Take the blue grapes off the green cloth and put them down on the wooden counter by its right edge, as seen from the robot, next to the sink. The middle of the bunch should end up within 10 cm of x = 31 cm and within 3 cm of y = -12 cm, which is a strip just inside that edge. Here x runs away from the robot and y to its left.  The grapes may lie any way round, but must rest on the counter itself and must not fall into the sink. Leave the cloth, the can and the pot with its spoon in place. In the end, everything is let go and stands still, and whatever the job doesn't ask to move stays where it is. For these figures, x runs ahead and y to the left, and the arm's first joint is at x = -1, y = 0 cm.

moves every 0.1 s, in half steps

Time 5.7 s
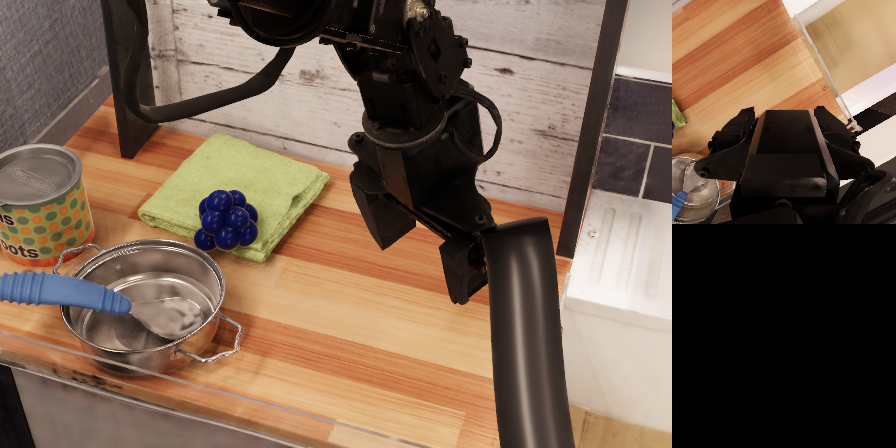C540 R516595355519597513438502579051

R489500509498490500500
R482498516498480502500
R468498528498470502500
R457496537497466504500
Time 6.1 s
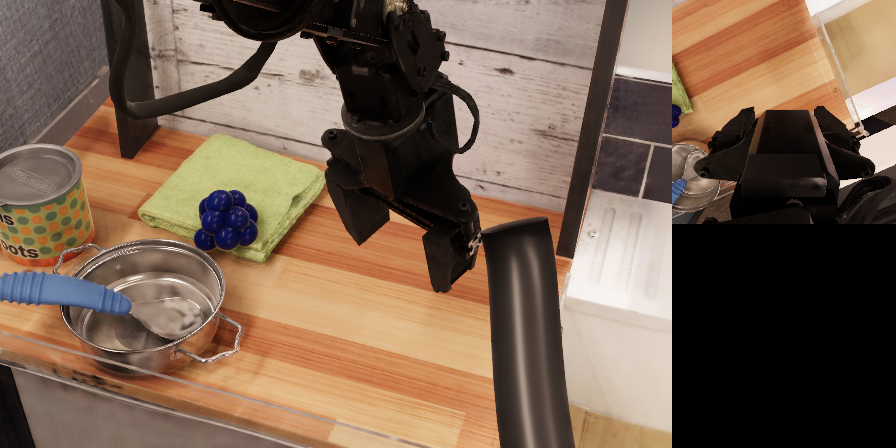C540 R513595357518597514430502572051

R450498544496462503500
R447498547496460501500
R443498549496460503500
R443500549496462503500
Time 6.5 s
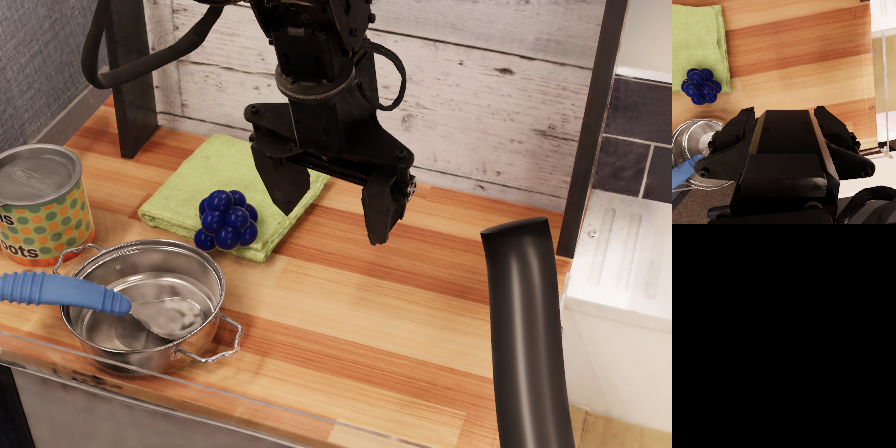C540 R502595366511598515412502548051

R445502547496462503500
R443506547496462503500
R466504530498478502500
R468508526498480502500
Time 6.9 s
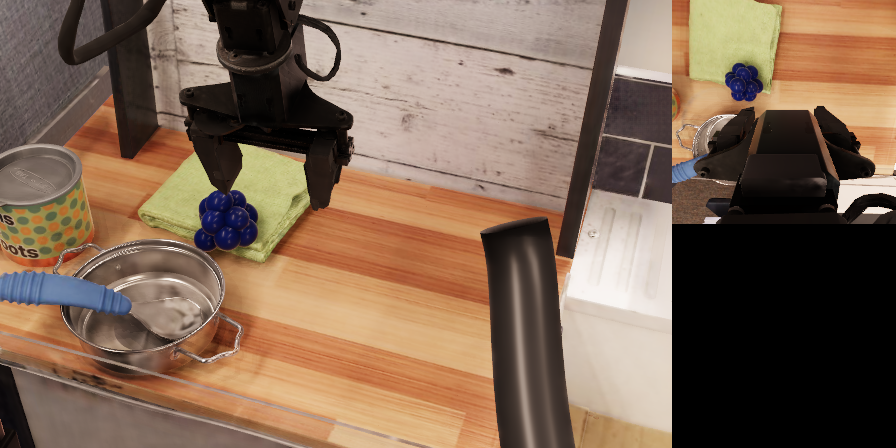C540 R493596373506599515404502529051

R470508528498476502500
R468510530498476502500
R480506517498486502500
R484508514498486502500
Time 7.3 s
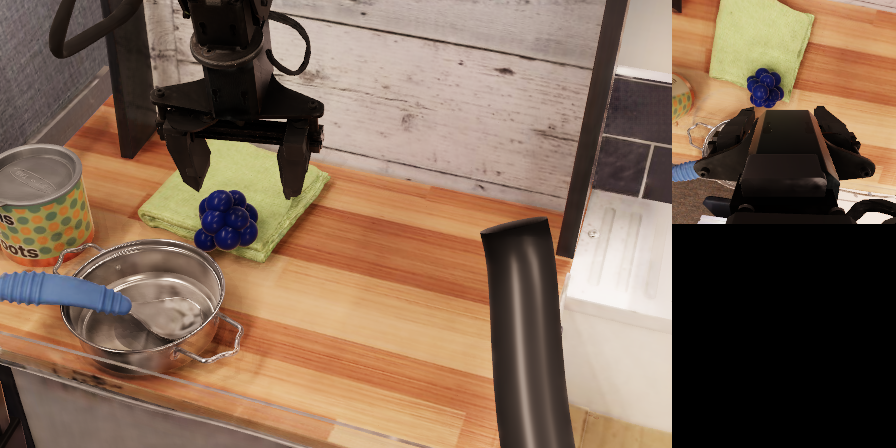C540 R489598377504599514402501518051

R486508514498484502500
R486510514498484502500
R488510513498486500500
R490506513500488500500
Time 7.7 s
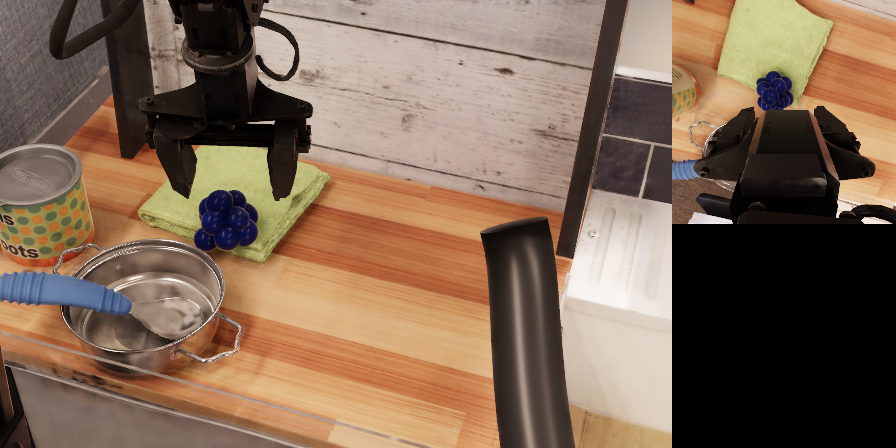C540 R487600379502599512400501508051

R492506513500488502500
R492508511500486502500
R494508511500488500500
R497504508500494500500
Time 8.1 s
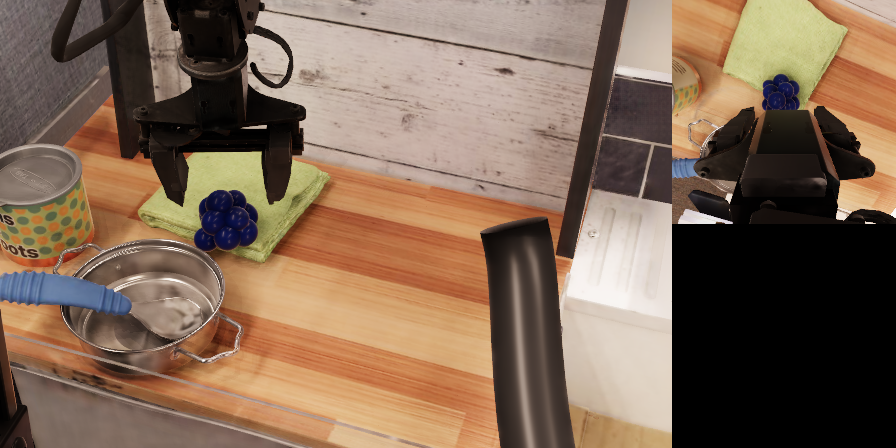C540 R485602380500599511400500499051

R499500506
R499496506
R499496506
R499496506
R499496506
R499496506
R499496506
R499496506
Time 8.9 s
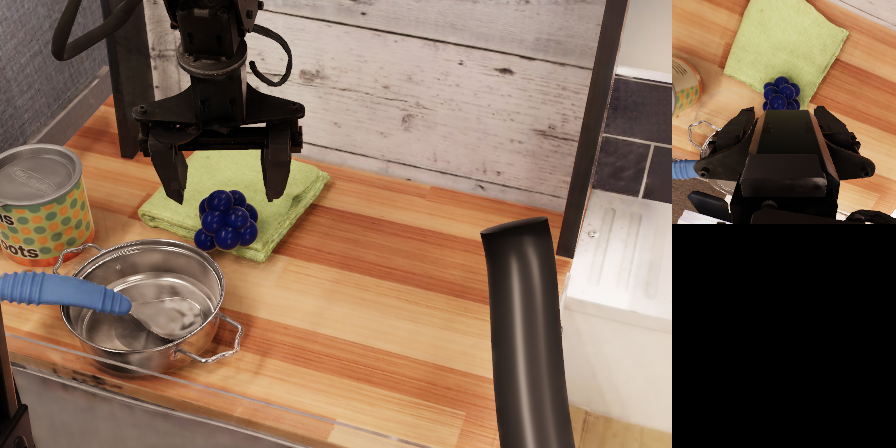C540 R485602380500599511400500498051

hold
hold
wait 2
R498514502
R495524505
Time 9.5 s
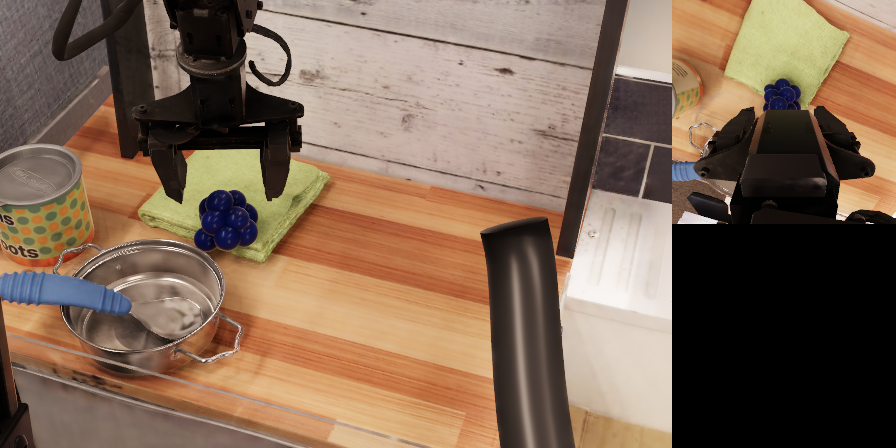C540 R485603381500599511400500498051

R495538507
R495544505
R496540501
R498534498
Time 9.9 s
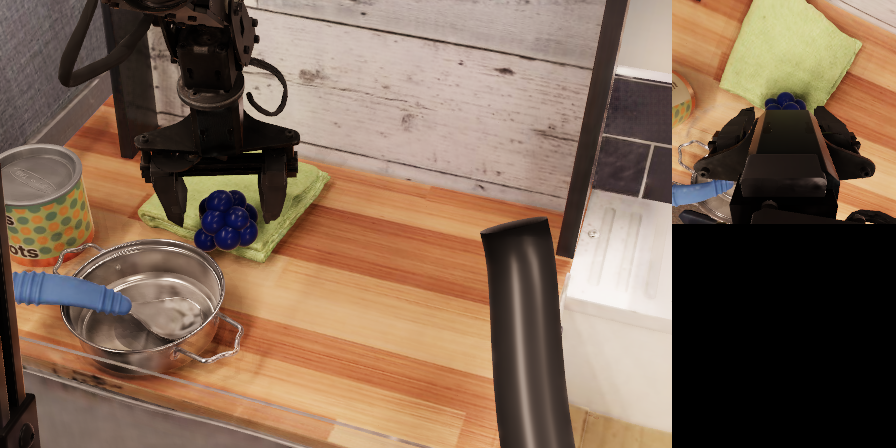C540 R484610383500599512400500497051

R500522500
R500516498
R500510498500502500460
R500504498500500500460
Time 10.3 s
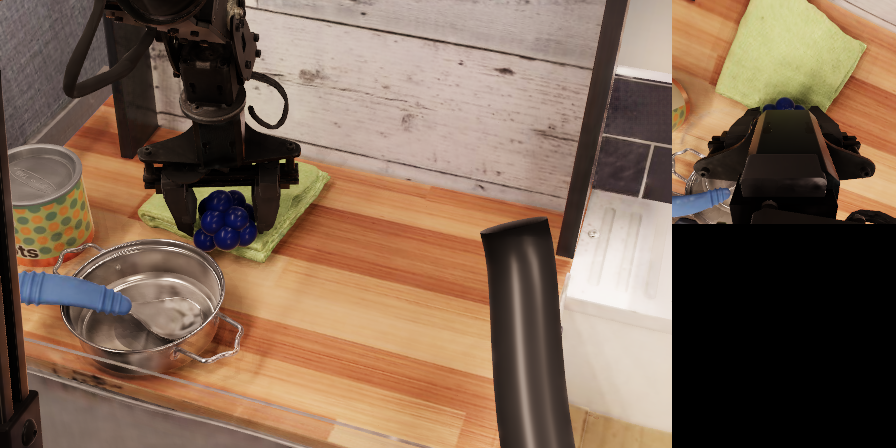C540 R484612384500599512400500497041

R500502498500500500461
R500502498500502500461
R500502498500502500461
R501492496
R501478494
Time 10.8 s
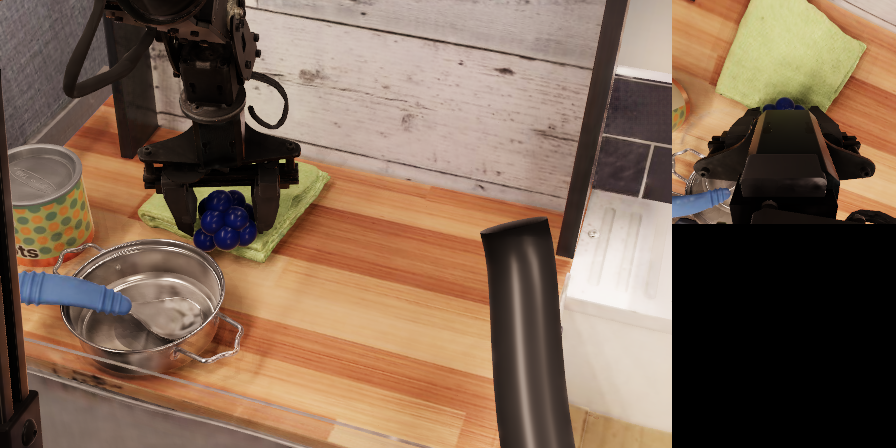C540 R484612384500599512400500497040

R503464492500508500490
R506456489500516500490
R511456491502522500490
R513466490500526500490
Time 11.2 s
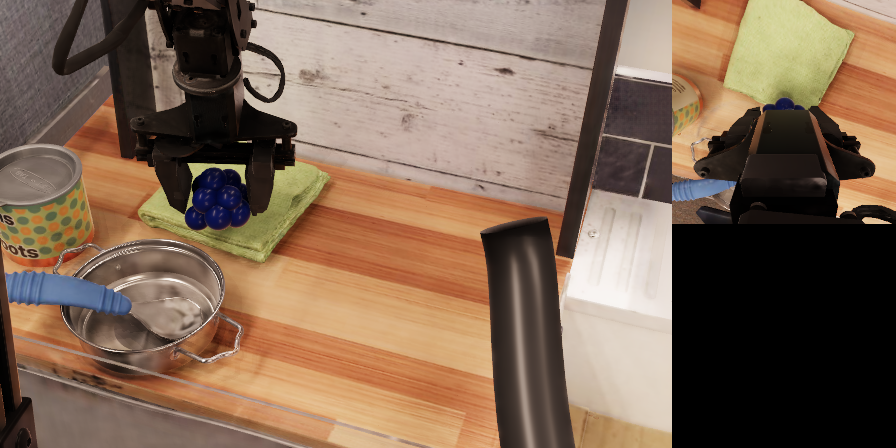C540 R484606382500599511400499505040

R511482491500516500490
R507492495
R507496495
R507496495
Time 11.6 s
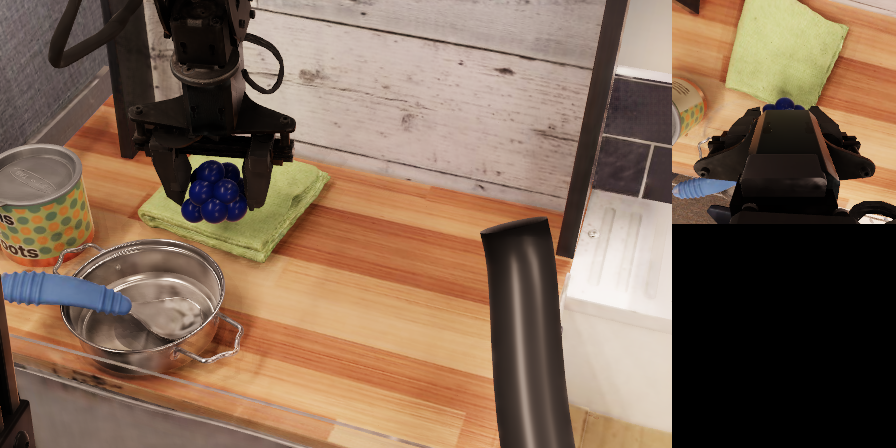C540 R484605382499599511401498512040

R507498495
R507498495498502498462
R506498497498502498462
R506496497500502498462
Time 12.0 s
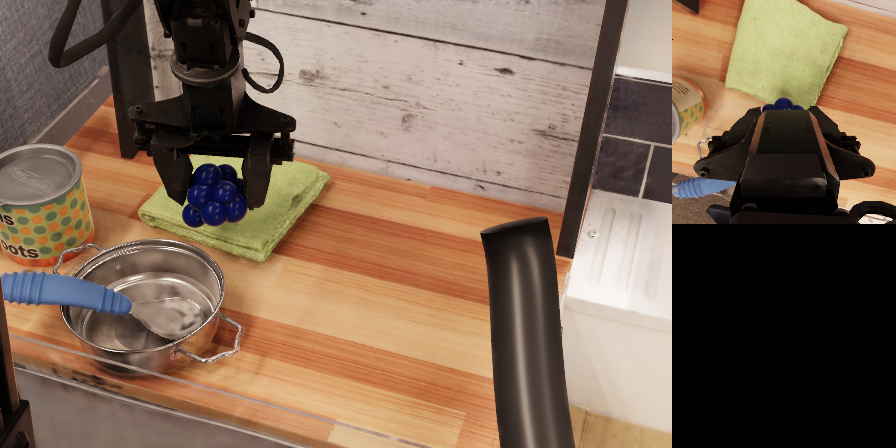C540 R484605382500599511401498511039

R505498495
R507498495
R506498497
R506496497
R505498495
R517498490498514498490
R528496488498528498490
R545494482500538498490
R557494477500542498490
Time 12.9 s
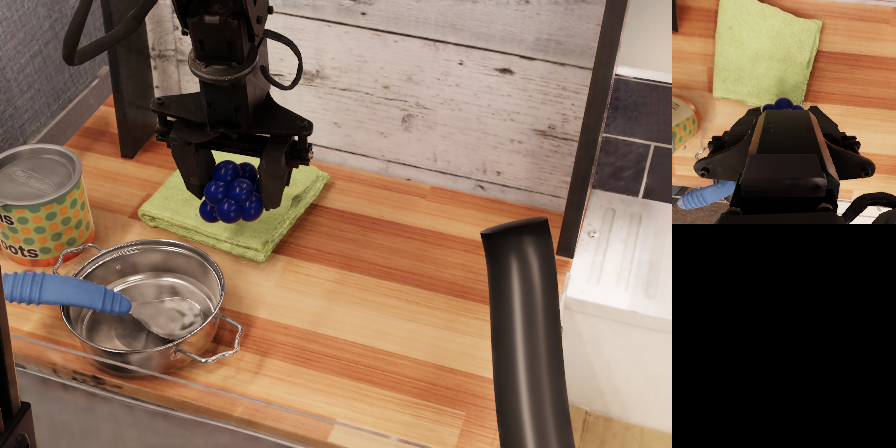C540 R488604381502599512404499529039

R564494474500542500490
R566496470500542500490
R569496467498544500490
R569496465498544498490
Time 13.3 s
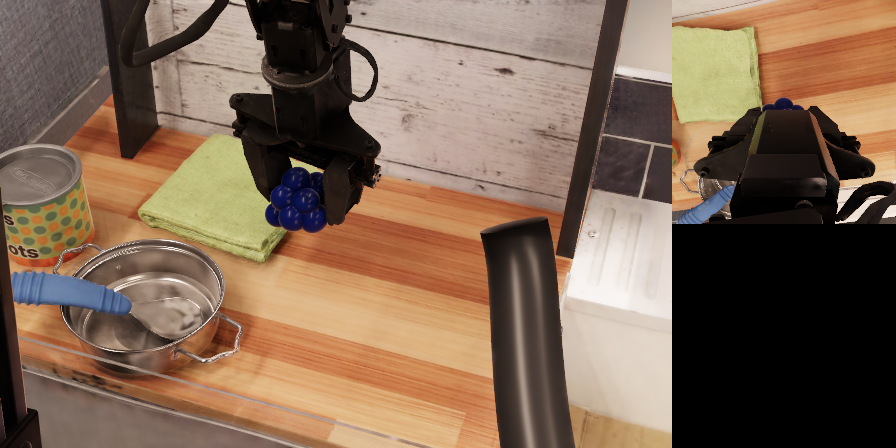C540 R498603378504599512414498552039

R569498465498542498490
R567498467498542500490
R567500467498544500490
R567502467498544500490
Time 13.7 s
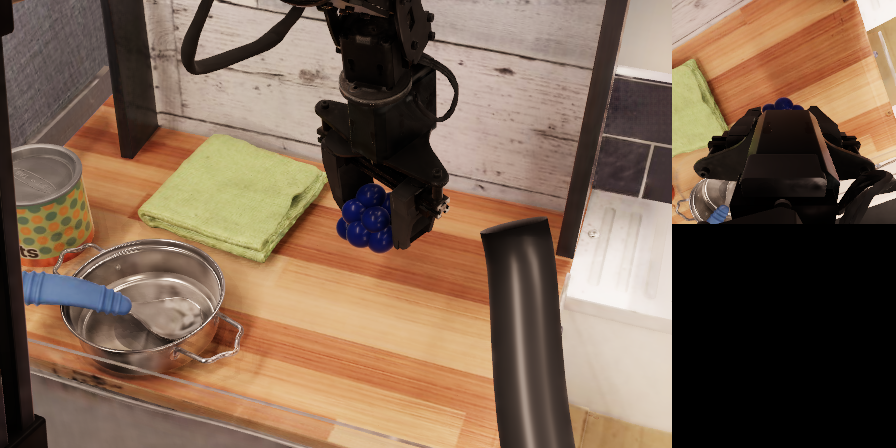C540 R511603372508599509435498576039

R565510466498542500490
R565518468498542500490
R558532473498542500490
R554542475498544500490
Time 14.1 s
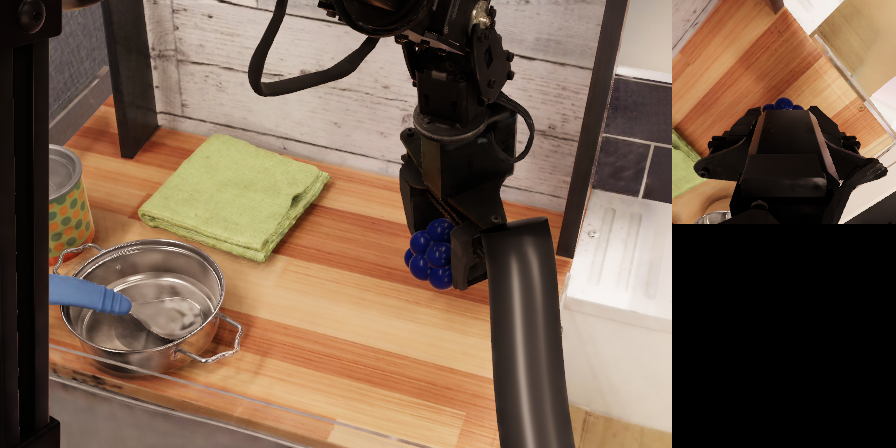C540 R521607367509599505459499591039

R541544481498542498490
R528540486498540498490
R517530490498540500490
R513522492498540500490
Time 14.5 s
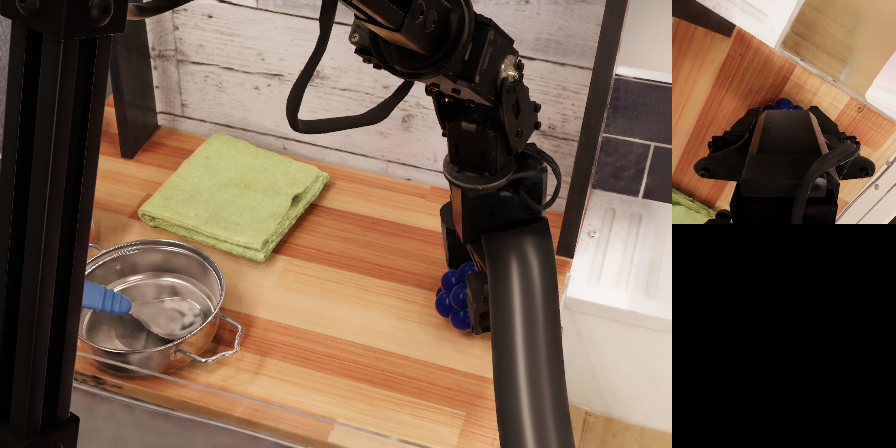C540 R525613365510599502487499599039

R513514494500530498490
R509512493498518500490
R505512491498510500514
R505512491498504500513
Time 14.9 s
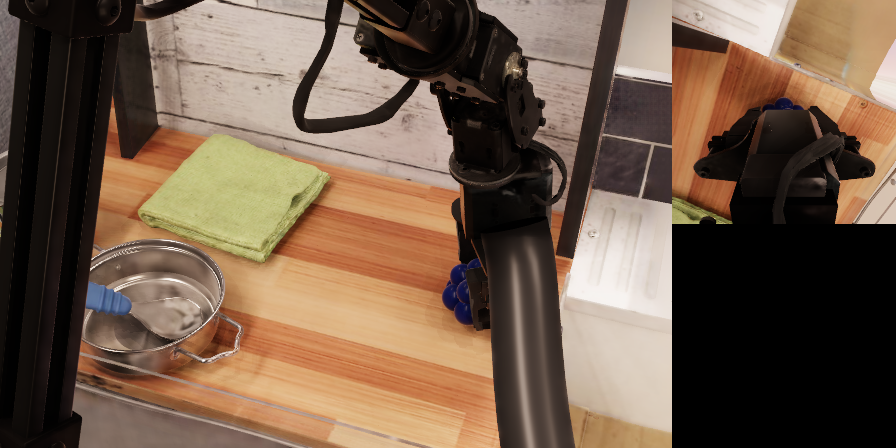C540 R526614366511599502497498600044

R503512490496502501511
R505504493
R505502491
R505502491
R505502491
R503486492
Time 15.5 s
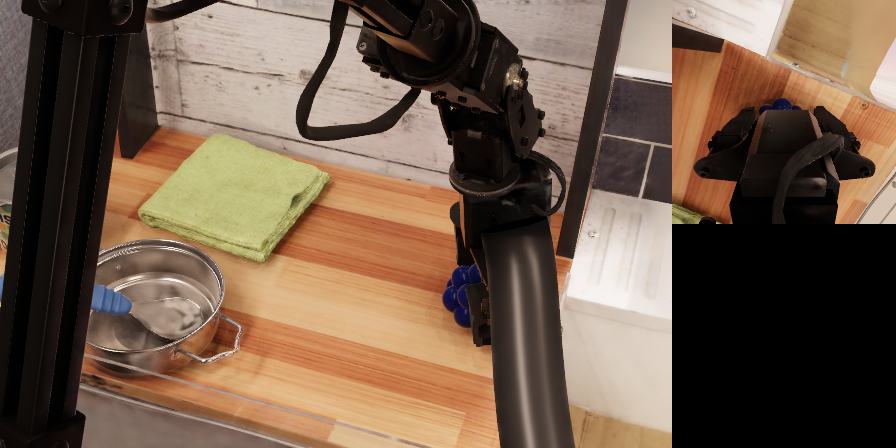C540 R526615366510599501497499600050

R501472492
R497446494
R497422496
R498416502504502497500
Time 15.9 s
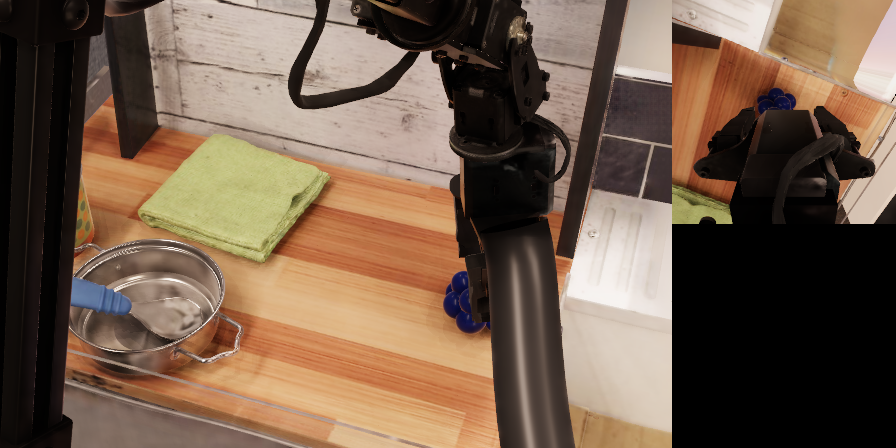C540 R525606364509600498499502600050

R498424502504500497500
R498448498
R500464498
R500482498
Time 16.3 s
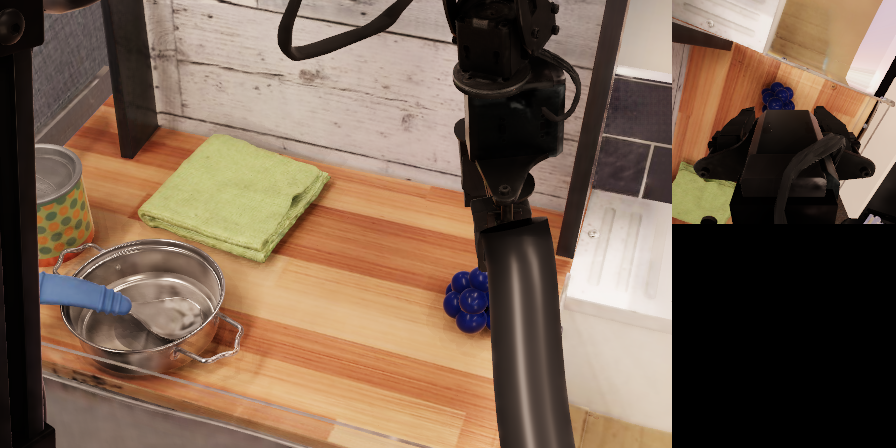C540 R525598363510599499499501600050

R500490500
R502494500
R502494498
R500496498
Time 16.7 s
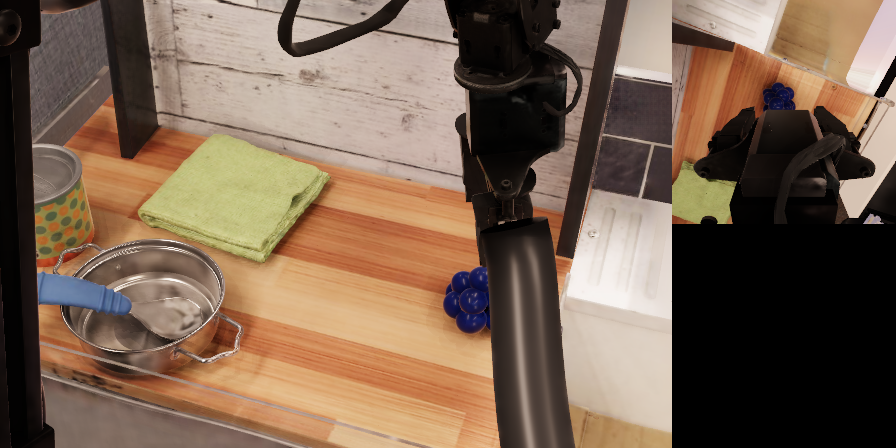C540 R525597364510599499499501600050

hold
R500496498
R500496498
R500496498
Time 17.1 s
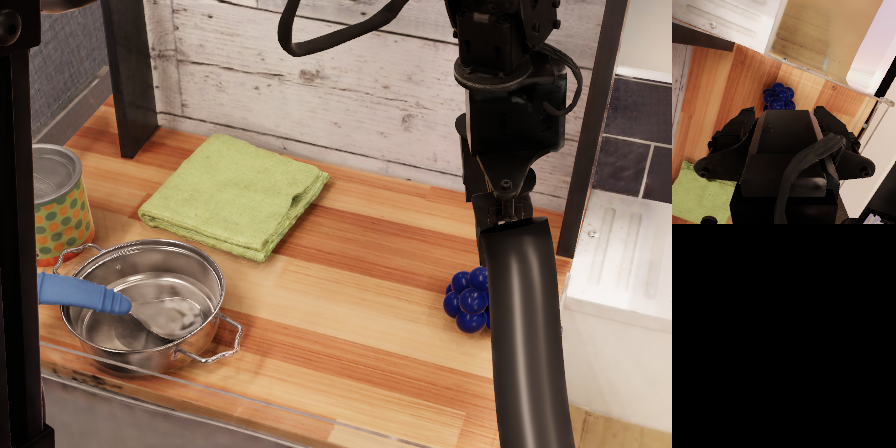C540 R525597364510599499499501600050

hold
hold
hold
hold
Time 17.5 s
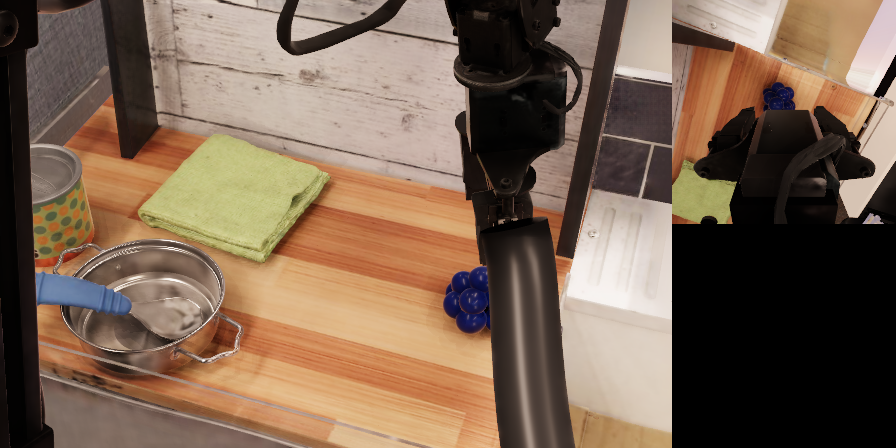C540 R525597364510599499499501600050

hold
hold
hold
hold
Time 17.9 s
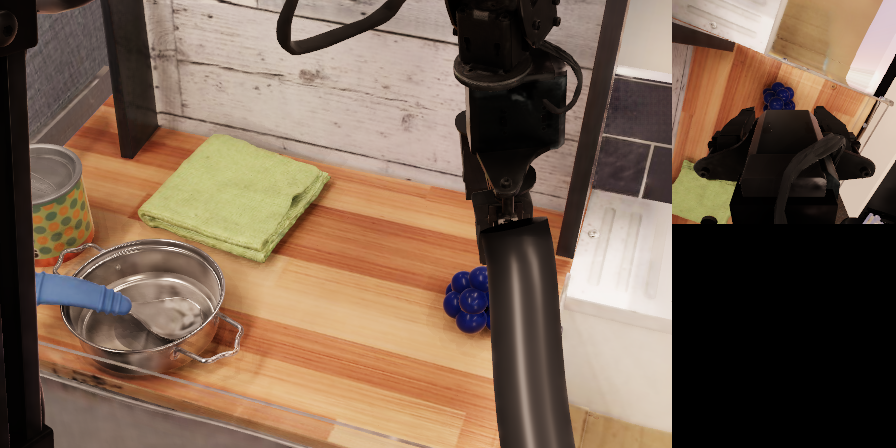C540 R525597364510599499499501600050

done
